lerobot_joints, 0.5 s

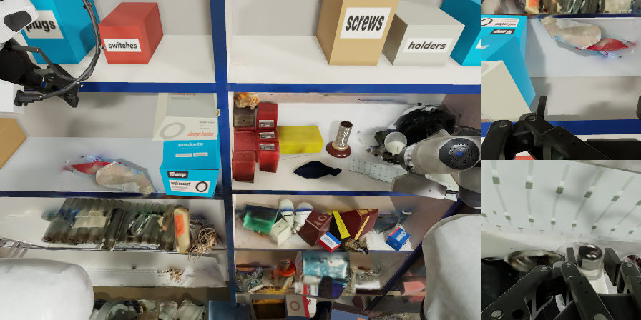R joints 96 -53 -126 -124 -150 159 101, 578 -499 375, 68 -14 -72, 20 98 0, 34. L joints 2 -63 8 -161 6 127 5, 349 365 736, 47 2 -88, 0 100 2, 88. Camera -110 -2 1035, 72 2 -69, 2 -100 0
{"right_j1.pos": 96.3, "right_j2.pos": -53.4, "right_j3.pos": -125.6, "right_j4.pos": -124.3, "right_j5.pos": -149.7, "right_j6.pos": 158.8, "right_j7.pos": 101.2, "right_grip.pos": 39, "left_j1.pos": 2.5, "left_j2.pos": -62.5, "left_j3.pos": 8.0, "left_j4.pos": -160.8, "left_j5.pos": 5.9, "left_j6.pos": 126.6, "left_j7.pos": 4.8, "left_grip.pos": 100}

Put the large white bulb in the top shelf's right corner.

{"right_j1.pos": 92.4, "right_j2.pos": -53.8, "right_j3.pos": -122.2, "right_j4.pos": -126.7, "right_j5.pos": -153.5, "right_j6.pos": 157.9, "right_j7.pos": 102.4, "right_grip.pos": 0, "left_j1.pos": 2.5, "left_j2.pos": -62.5, "left_j3.pos": 8.0, "left_j4.pos": -160.8, "left_j5.pos": 5.9, "left_j6.pos": 126.6, "left_j7.pos": 4.8, "left_grip.pos": 100}
